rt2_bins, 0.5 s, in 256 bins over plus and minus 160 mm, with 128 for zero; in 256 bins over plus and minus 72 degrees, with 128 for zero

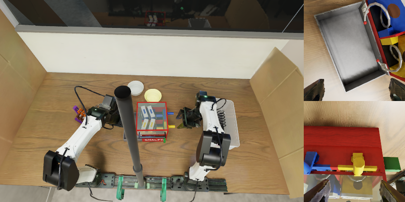R 294 -188 155, -1 56 -83, -100 -6 -2, 54. L 288 119 163, 31 -35 -89, -28 -92 26, 69. Camera -112 -36 1008, 54 0 -84, 3 -100 2

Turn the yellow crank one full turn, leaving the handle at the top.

0 128 128 128 128 128 128 105 128 128 128 128 128 127 64
